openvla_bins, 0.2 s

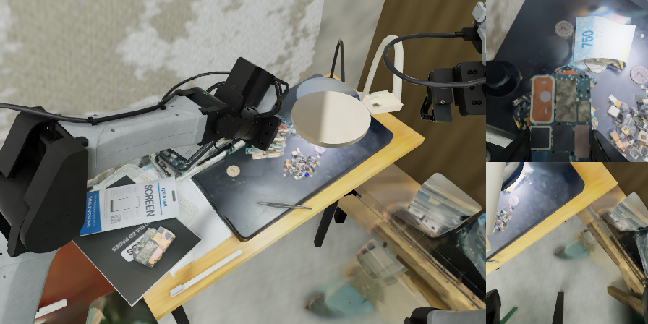R 313 -74 512, 0 17 98, 100 -2 1, 98. L 46 -73 754, 39 -2 92, 82 46 -33, 41. Camera 658, 0 -62 -78

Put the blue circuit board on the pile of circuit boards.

128 128 128 128 128 128 255 128 119 135 115 127 138 0
